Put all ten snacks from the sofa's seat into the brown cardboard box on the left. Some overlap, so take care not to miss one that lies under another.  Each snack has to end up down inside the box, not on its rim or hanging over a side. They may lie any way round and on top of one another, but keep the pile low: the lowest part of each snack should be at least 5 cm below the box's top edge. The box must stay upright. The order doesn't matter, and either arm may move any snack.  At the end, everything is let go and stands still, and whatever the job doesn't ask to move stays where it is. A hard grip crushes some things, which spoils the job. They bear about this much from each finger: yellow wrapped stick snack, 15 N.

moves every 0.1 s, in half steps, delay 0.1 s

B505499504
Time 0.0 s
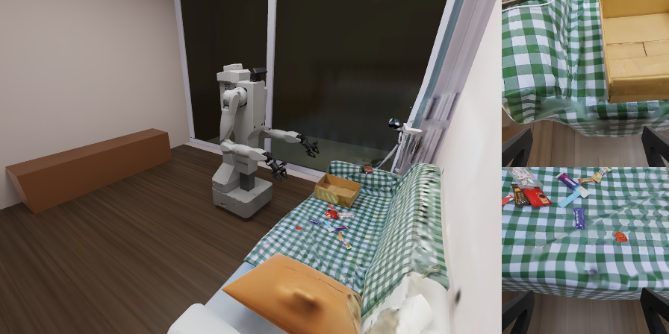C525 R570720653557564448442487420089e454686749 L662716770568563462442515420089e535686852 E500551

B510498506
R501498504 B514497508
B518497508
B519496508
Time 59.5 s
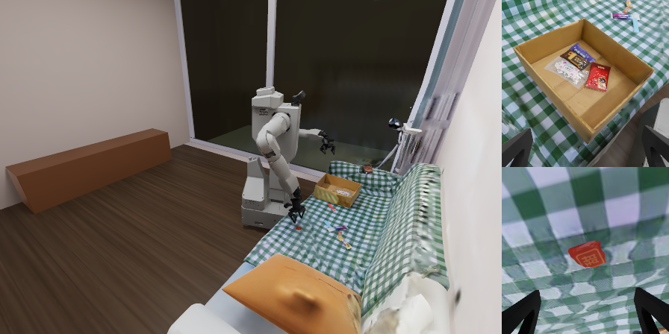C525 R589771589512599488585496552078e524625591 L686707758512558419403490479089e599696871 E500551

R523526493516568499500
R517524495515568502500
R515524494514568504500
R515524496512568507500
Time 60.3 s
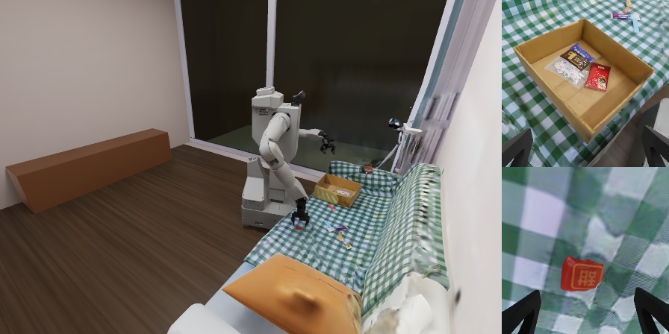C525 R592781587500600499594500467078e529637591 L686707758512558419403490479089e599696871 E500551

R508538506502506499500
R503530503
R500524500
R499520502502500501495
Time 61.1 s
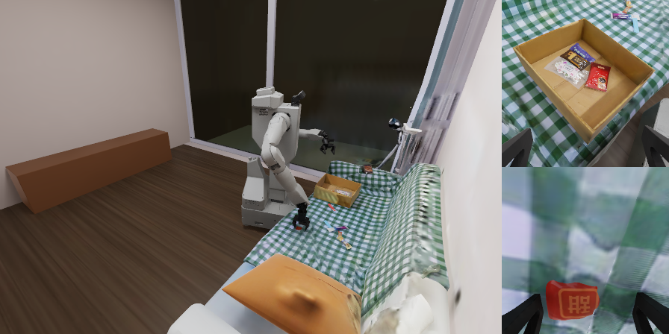C525 R593787587499600500593501463064e531644591 L686707758512558419403490479089e599696871 E500551

R503506503501498498490
R505506503501498498490
R504506501499500498490
R504506501499500498490
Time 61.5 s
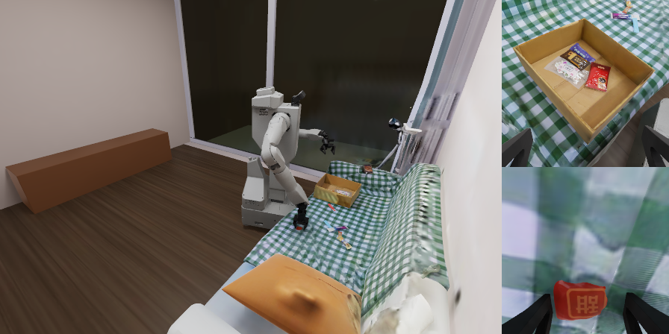C525 R593787587499600500593501463055e531643591 L686707758512558419403490479089e599696871 E500551

R505506503499500498495
R505506503499500498495
R505506503501500498495
R505506503501500498505
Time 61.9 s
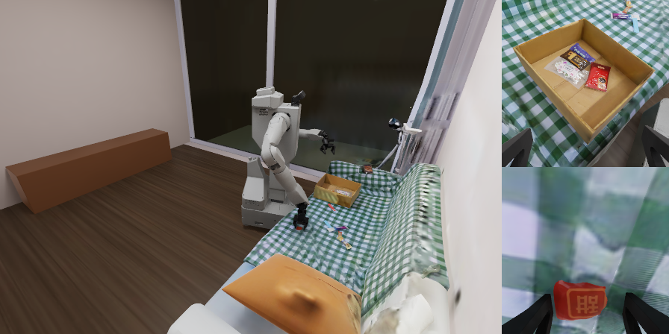C525 R593787587499600500593501463055e531642591 L686707758512558419403490479089e599696871 E500551

R504506501
R504506501
R504476501
R504448501
R503418503
R503400497
R513400500496502499500
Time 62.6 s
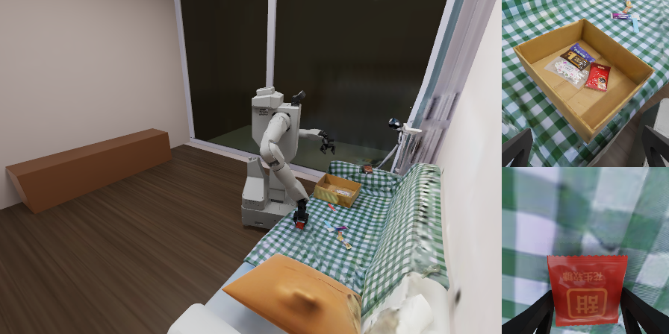C525 R594773589501600500593499464055e527634591 L686707758512558419403490479089e599696871 E500551

R517410516
R522420531498502499500
R528424538497502497500
R537428554496502495500
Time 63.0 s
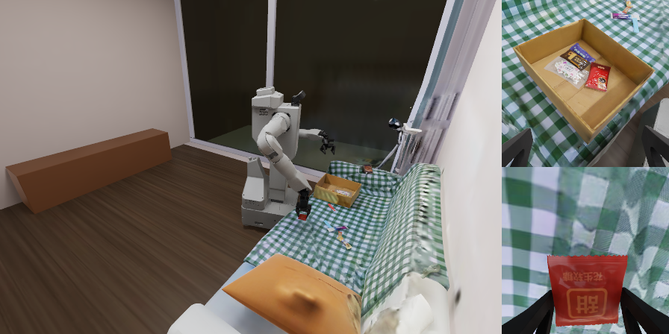C525 R600758595503600496593496463055e525624590 L686707758512558419403490479089e599696871 E500551

R542432559496502495500
R549440569496502493500
R554448572493502492500
R561454586495502489500
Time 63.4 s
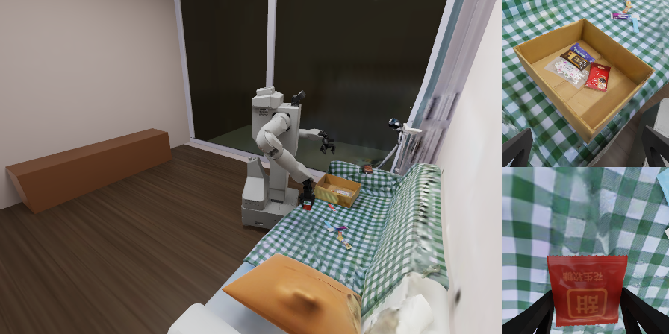C525 R609746608508599491592489461055e526625590 L686707758512558419403490479089e599696871 E500551

R570458596494500485500
R581466612497500482500
R582472618498500480500
R585480621501500481500
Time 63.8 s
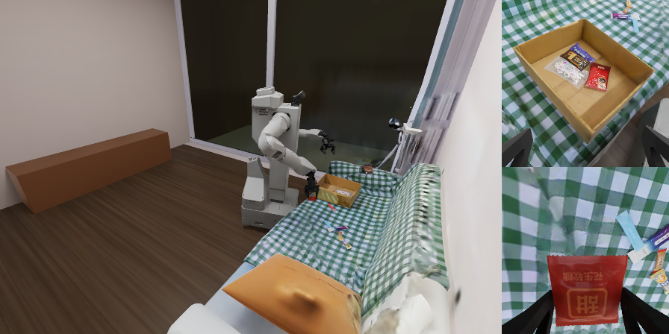C525 R623741625519597486589477461055e530633590 L686707758512558419403490479089e599696871 E500551

R586484625503498482500
R581484614509498487500
R561492588508500493500e547578518
R558492577511496495500 Le491466496
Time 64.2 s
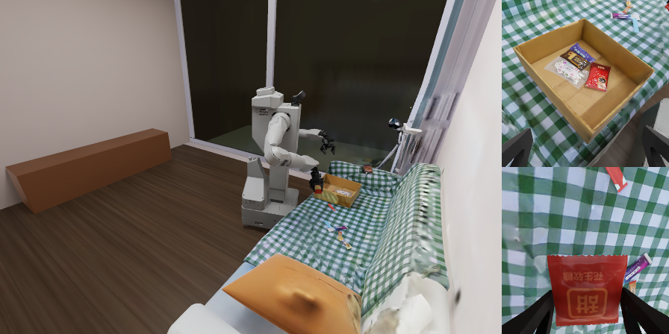C525 R640737646530595490587468462055e540648591 L686708757512557419403491480089e599695871 E500551

R536506565510498499500e528550533
R515510544504504505500e505540538 L499492502
R537508570509500502500e486626587 Le488460495
R520512563504504507500e458672627 Le490468495
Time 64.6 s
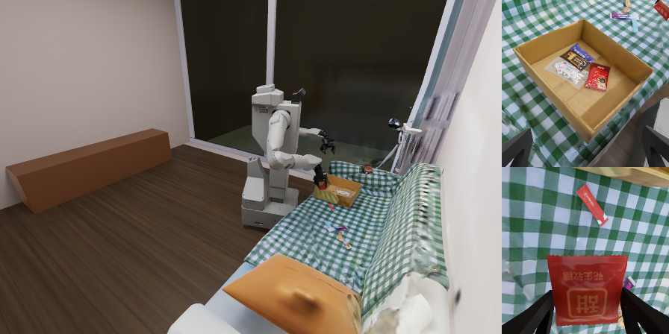C525 R647735653533594494587467462055e545658596 L686707758512558419402491480089e598690871 E500551

R552518599506506507500e484726667
R578528638510508505500e516764706
R599530673514512506500e551776737 L501506498
R614528683515514508500e574770762 L500508500
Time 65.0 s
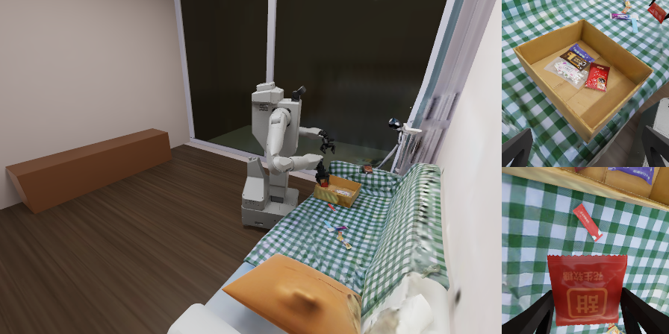C525 R652736662533594495588468465055e546671605 L686707758511558419403491480089e597687871 E500551

R631522693515516508500e598756778 L500504500
R634538694515516514500e614734783
R631556699515516523500e626714788
R623588691513516532500e628694790
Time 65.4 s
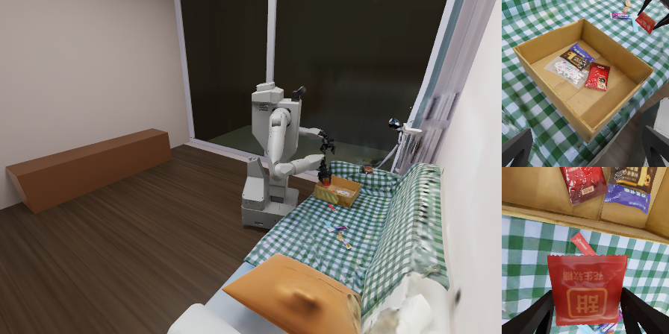C525 R662739674532595497588469463055e553690620 L686707758511558419403491480089e597688870 E500551

R616614685513516538500e631674791
R602646672511514536500e608658791
R590672659510512535500e587642791
R573674641509510531500e564622777
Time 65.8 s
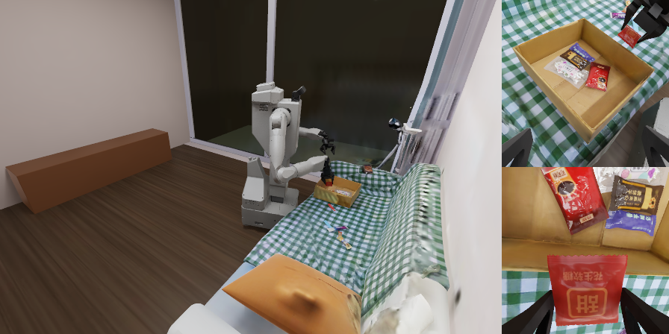C525 R670747681528596497588473460055e559701635 L686707758511558419403491480089e597688870 E500551

R552676627508508529500e545604762
R533664613508506527500e530586739
R520646598509504522500e517570716
R508618585508502521516e508554685
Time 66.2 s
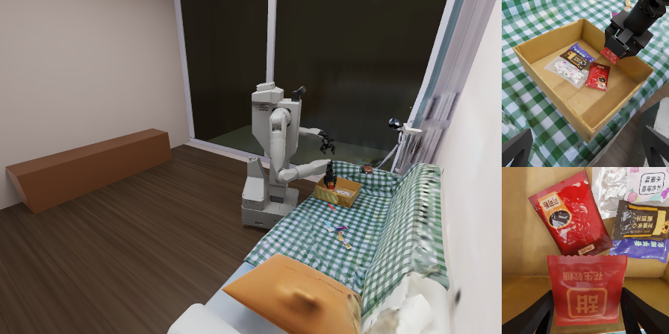C525 R677762689522597498588479457057e563712657 L686707758511558419403491480089e597688870 E500551

R499590569507502517516e503538653
R493564554506500515511e499524611
R491538540505500511500e499512567
R490512524506500505500
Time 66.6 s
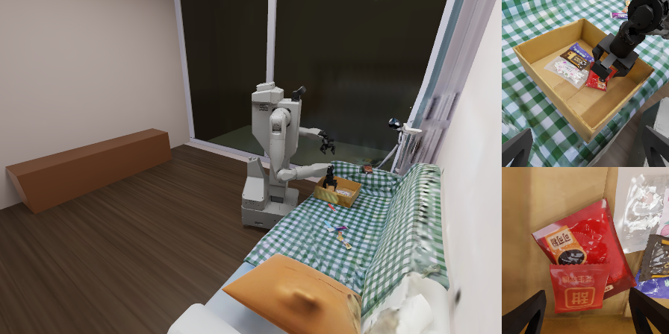C525 R677773699516599500589486457070e563716671 L686707758511558419403491480089e597688870 E500551

R494496502
R497494488
R498496494
R498496499
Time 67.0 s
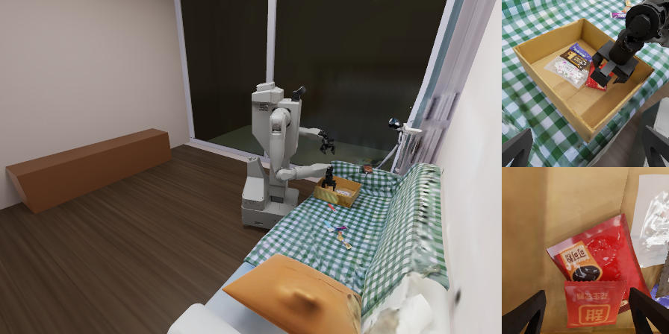C525 R677773698516599500589486456070e563717674 L686707758511558419403491480089e597688870 E500551

R498496499
R499496498
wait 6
R500468500
R500440500
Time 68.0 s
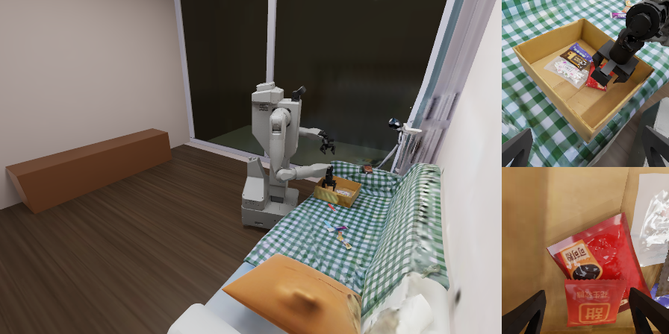C525 R676770698514599502589488457070e564716672 L686707758511558419403491480089e597688870 E500551

R502408487498496499495
R501394475496492499495e512490471
R496408449496490499490e501488462
R489428434496488499490
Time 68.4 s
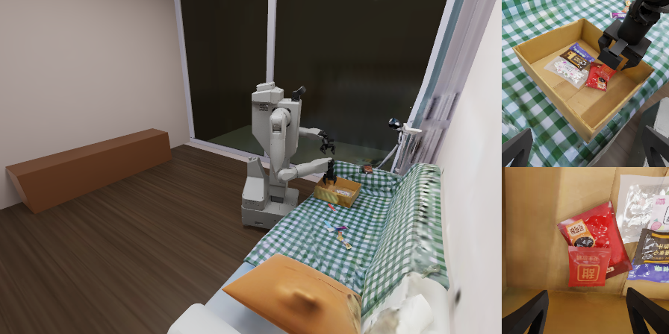C525 R676752694514599501591487461062e564715665 L686707758511558419403491480089e597688870 E500551

R474458412494482502490
R469476386494482502491
R461494366492478502494
R454506357490472501500e444442373
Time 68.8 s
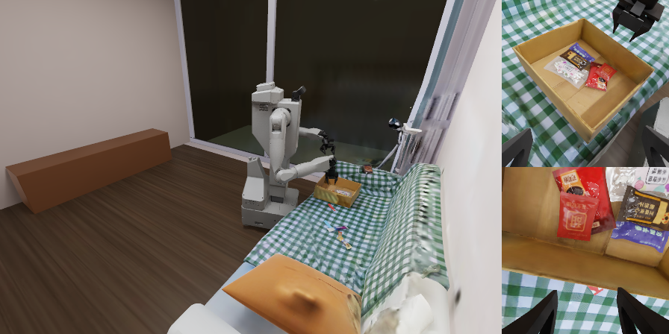C525 R671746674513599501596488475048e561710652 L686707758511558419403491480089e597688870 E500551

R447512355491470505500e446428364
R447508340492464507500e449416361
R444508316493460510500e449404361
R439514297494460514500e450396365
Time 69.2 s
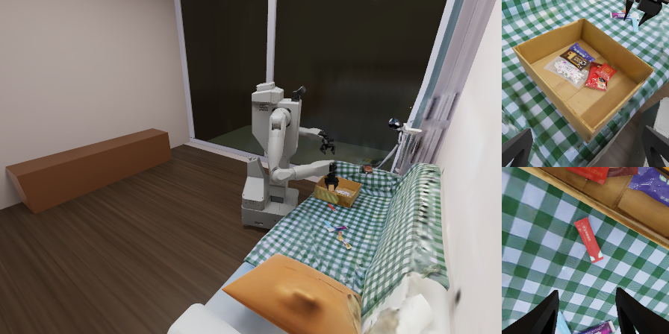C525 R664747654511599501599489493048e553701634 L686707758511558419403491480089e597688870 E500551

R436522289494460514500e450392373
R434528288494460514500e454392386
R436536302495466512500e460404407
R441542319497472511500e467420428
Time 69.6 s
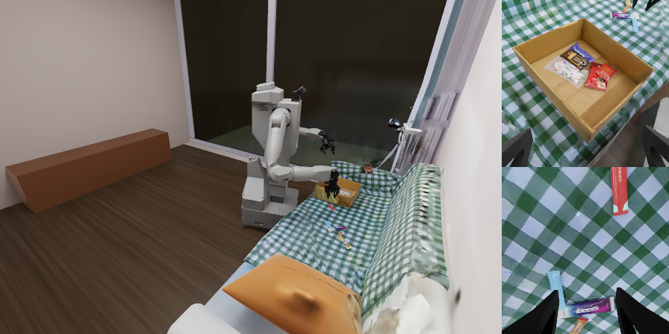C525 R655752621504600501598496518048e547687617 L686707758511558419403491480089e597688870 E500551

R450552356496482509500e479448456
R465554402495490506500
R482556459499494502500
R487558491
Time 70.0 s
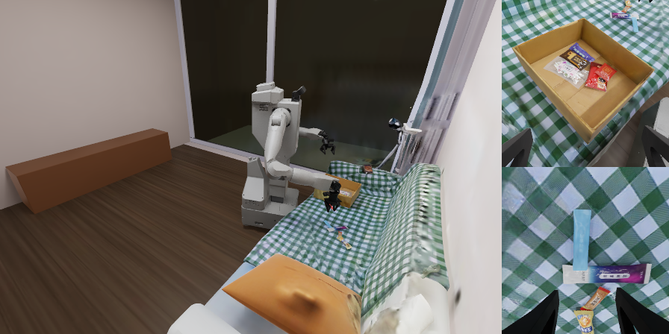C525 R649761601501600498597500524048e544680611 L686707758511558419403491480089e597688870 E500551

R496544499
R498530499
R502514499
R502504501
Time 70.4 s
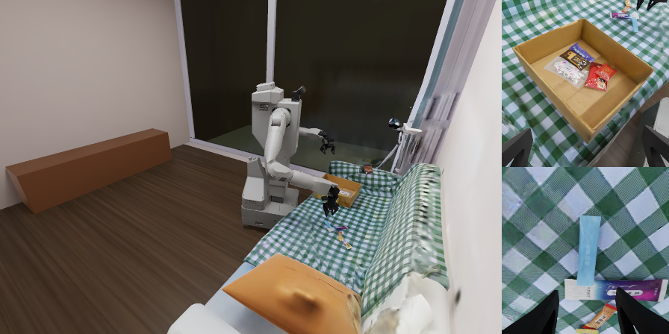C525 R648767601500600499597500524048e545682613 L686707758511558419403491480089e597688870 E500551

hold
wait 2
R501534502500504500500
R501566502502508499500
R497580505502510501500
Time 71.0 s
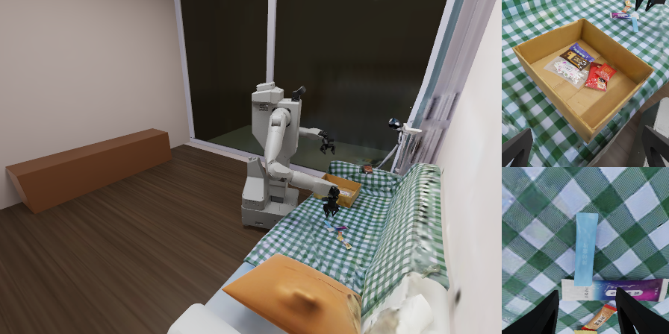C525 R649775601501600499598499521048e547685616 L686707758511558419403491480089e597688870 E500551

R498576507502510501500
R499558504501506502500
R504538501
R504524499
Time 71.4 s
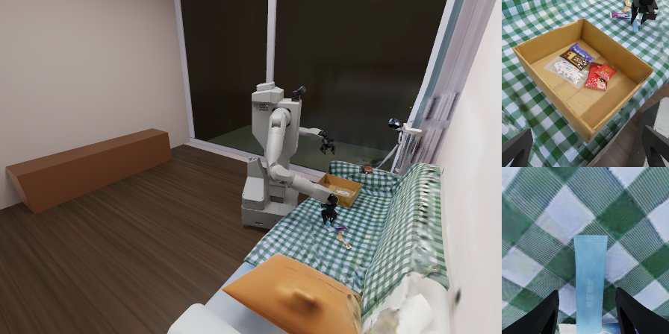C525 R648786602500600500598500518048e549690620 L686707758511558419403491480089e597688870 E500551

R504518499
R499512498
R497510497
R494510495500500500495
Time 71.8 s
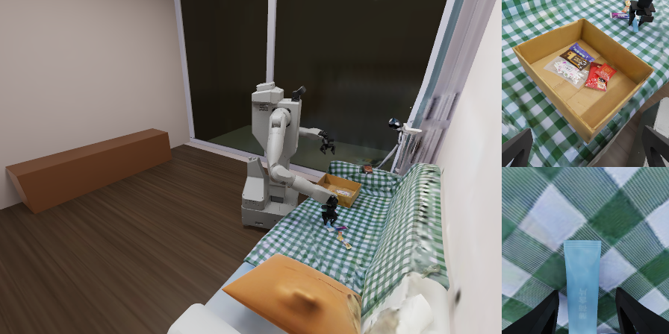C525 R649787602500600500598500518048e551691621 L686707758511558419403491480089e597688870 E500551

R495510497500500500495
R497510497499502498490
R499508498499502498490
R499508498499502498490
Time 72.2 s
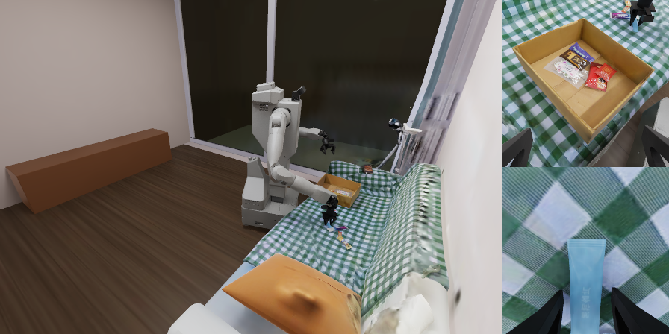C525 R648787601499600500598501519035e551691621 L686707758511558419403491480089e597688870 E500551

R504506499499502496490
R502506499499502496490
R502504501499502496490
R499502502499502498490
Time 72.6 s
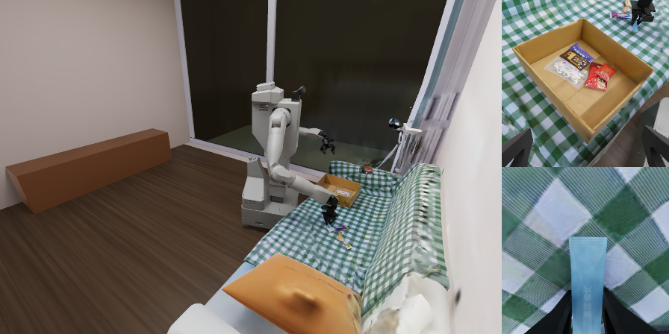C525 R649787601500600500598500519024e551691621 L686707757511558419403491480089e597688870 E500551

R499502502499502498495
R499504502499502498495
R498504501499502498495
R498504501500500500505
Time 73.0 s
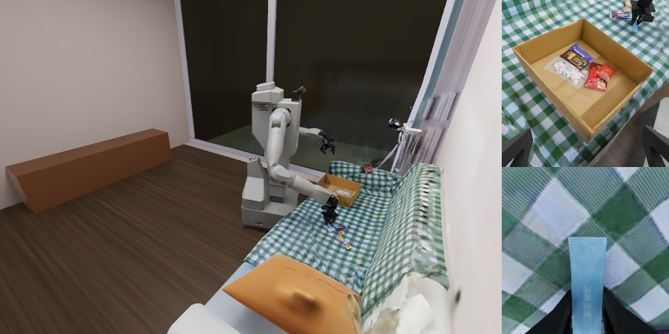C525 R649787601500600500598500518024e549690620 L686707757511558419403491480089e597688870 E500551

R499502502
R497502503
R499502502
hold
R498474501
R498448501
R497420505
R503400497498498499500
R510398505497496497500
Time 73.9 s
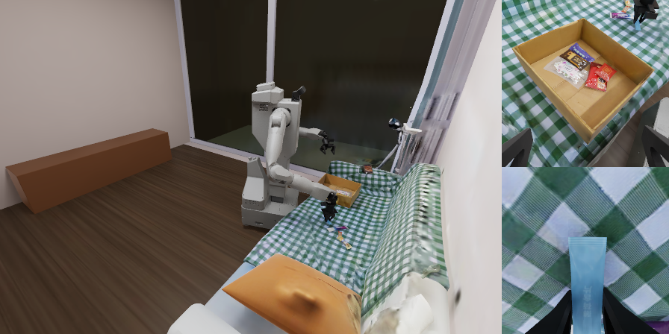C525 R649777604501600500598499518024e547688618 L686707757511558419403491480089e597688870 E500551

R512406519499494498500
R515420537500492500500
R518428547500492500500
R529434564501492498500
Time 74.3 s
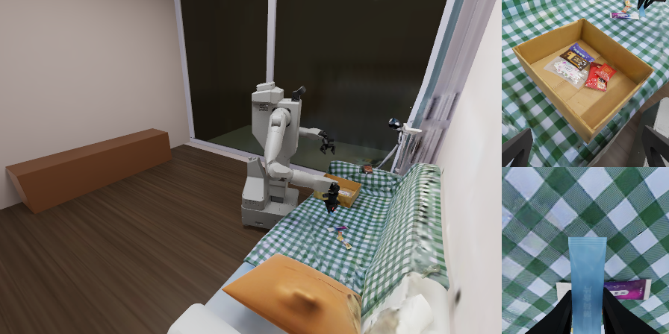C525 R652761609502600499597498522024e545684614 L686707757511558419403491480089e597688870 E500551

R534436573501492498500
R544442587501490496500
R550448598501488496500
R554458607499488496500e553516516
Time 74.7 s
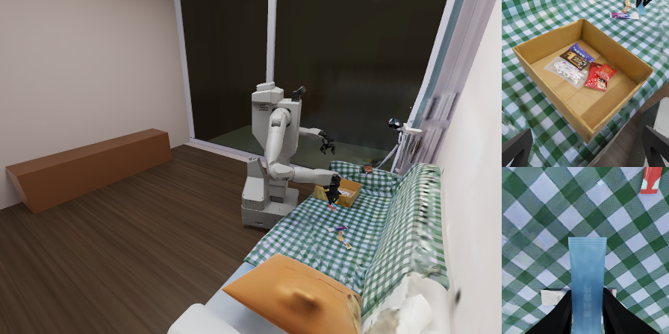C525 R659752626504600500596496528024e550686616 L686707757511558419403491480089e597688870 E500551

R558462612500486494500e561516517
R565462614500486494500
R568466618498486494500
R570476632500484494500
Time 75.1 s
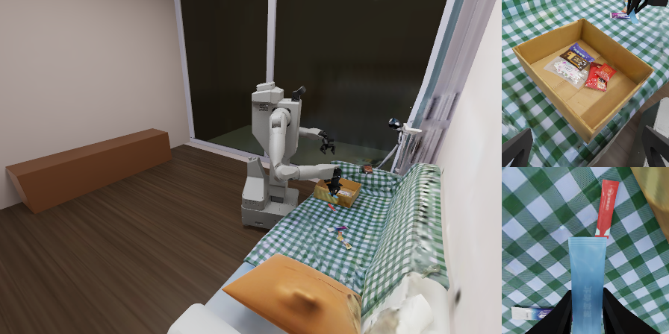C525 R671749652508600499592493538024e563693624 L686707757511558419402491480089e597688870 E500551

R566482639502484493500e584522544
R566488631500486494500e586516544
R571486621498486492500
R573492614498488492500
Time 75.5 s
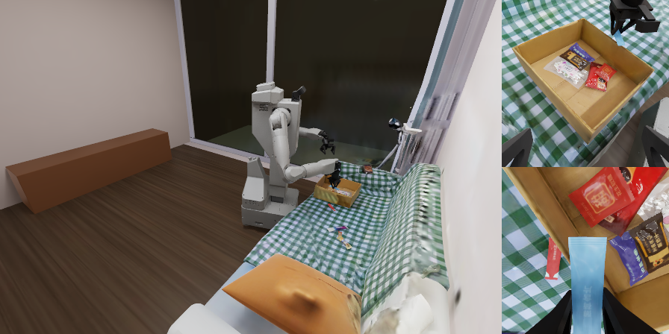C525 R683749679512599500587489548024e578699635 L686707757511558419403491480089e597688870 E500551

R568502624498488494500
R558516625499488498500e582508566
R554522613499490498500e576502561
R550524579499494496500
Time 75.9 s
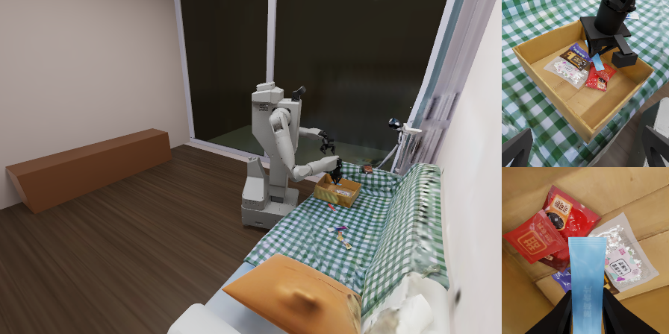C525 R692755703514599501582488555024e590702647 L686707758511558419403491480089e597688870 E500551

R546528557
R526542538498498501500
R513552530
R506548513
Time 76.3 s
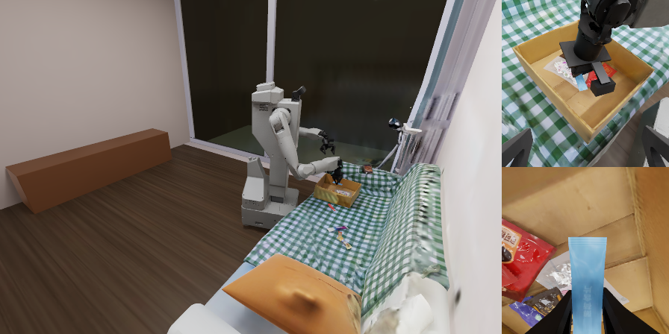C525 R699764711517599501582486556024e597703655 L686707758511558419403491480089e597688870 E500551

R502546499
R499532496
R496524495
R497510497499498502516
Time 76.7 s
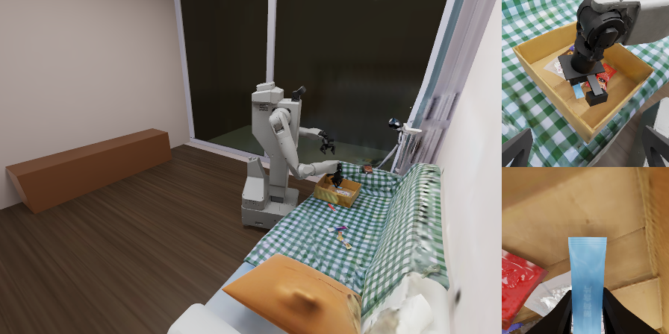C525 R700771712517599500582486555024e597704658 L686707758511558419403491480089e597688870 E500551

R499502496499498502516
R498496494501498502511
R500494494
R498494494
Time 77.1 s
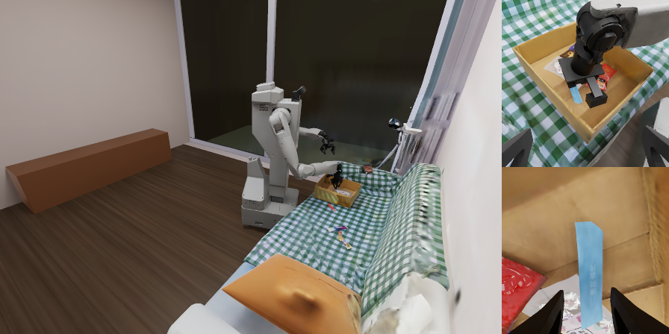C525 R700772712517599501582486556039e597704659 L686707758511558419403491480089e597688870 E500551

R498496494
R499496496
R499496498
R499496498
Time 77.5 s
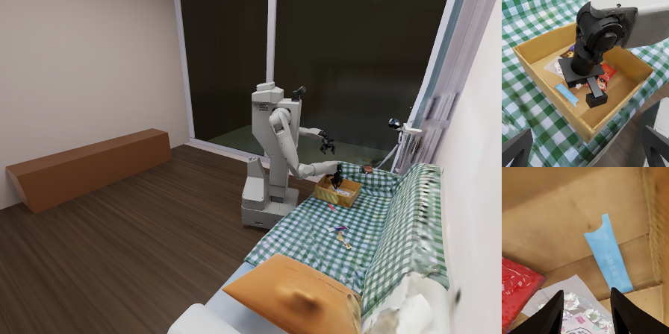C525 R699772712516599501581486557039e597704659 L686707758511558419403491480089e597688870 E500551

hold
hold
R500470500
R502444499
R502428493501504498524
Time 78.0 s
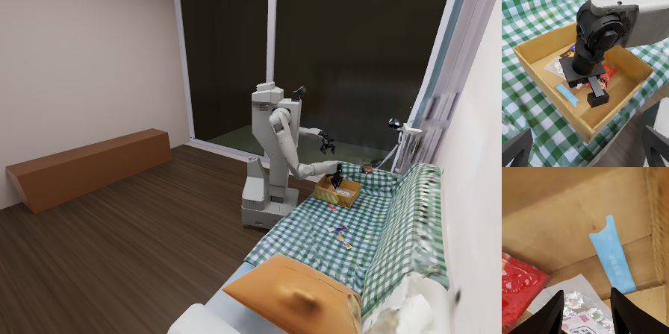C525 R698769713514599501581488557039e597704658 L686707758511558419403491480089e597688870 E500551

R501424477501510498524
R494434452501518498512
R487446435502522499500
R479456414504530501500
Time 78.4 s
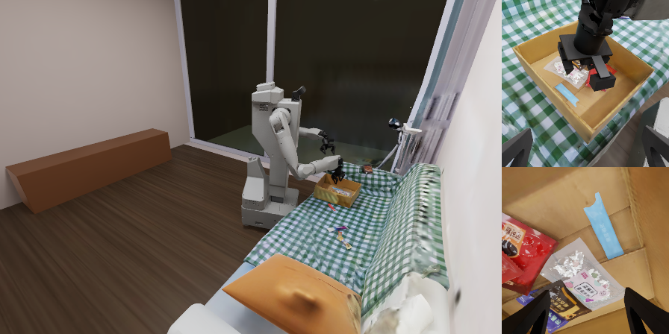C525 R698754705516599501586485548062e595702651 L686707758511558419403491480089e597688870 E500551

R469468401505536503500e457482431
R461478380505546503500e444478423
R459480362505554503500
R459486352507560502500
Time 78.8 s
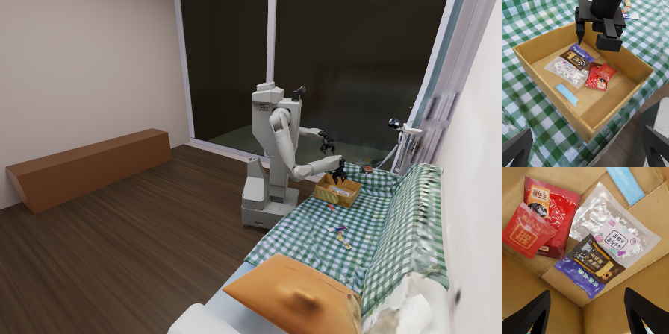C525 R693747683516599501597484517062e586700640 L686707758511558419403491480089e597688870 E500551

R452496358510564505500
R449506363510566505500
R451508362510568505500e432478451
R451510362509568504500e435478456
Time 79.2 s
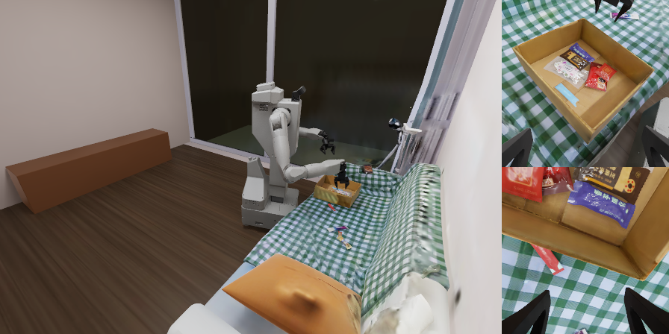C525 R685746656514599503594487469062e573697631 L686707758511558419403491480089e597688870 E500551

R454508351507570504500
R457512352507568504500
R452524364508566506500
R453534368508560506500
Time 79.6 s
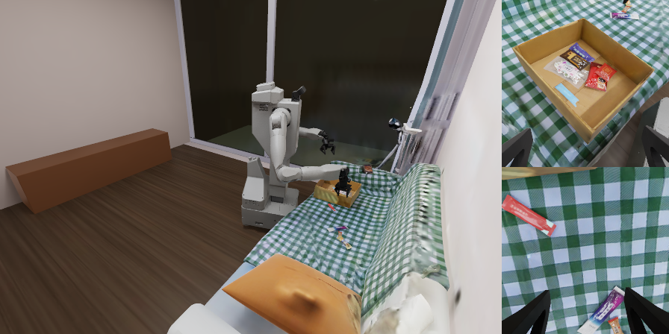C525 R676746622514599502565492424062e562696627 L686707758511558419403491480089e597688870 E500551

R453538370509556508500e479514521
R459544381508548506500e494520529
R468552405507540504500
R473564437507530504500
